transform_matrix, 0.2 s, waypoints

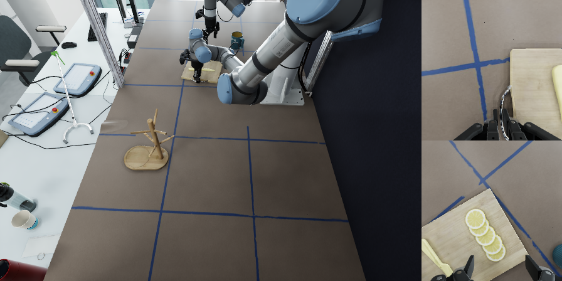R 432 -322 121, -1 0 -100, -64 -77 0, 88. L 501 -36 24, 0 1 -100, -16 -99 -1, 15. Camera 379 1117 999, 2 -58 -82, -100 -4 0
right matrix: 0.769 -0.639 -0.006 0.432 -0.639 -0.769 0.002 -0.322 -0.006 0.002 -1.000 0.121; gripper: 0.088
left matrix: 0.987 -0.160 0.002 0.501 -0.160 -0.987 0.006 -0.036 0.001 -0.006 -1.000 0.024; gripper: 0.015

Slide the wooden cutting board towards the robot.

right matrix: 0.767 -0.642 -0.003 0.432 -0.642 -0.767 0.002 -0.321 -0.004 0.000 -1.000 0.121
left matrix: 0.987 -0.160 0.002 0.501 -0.160 -0.987 0.004 -0.037 0.002 -0.004 -1.000 0.019
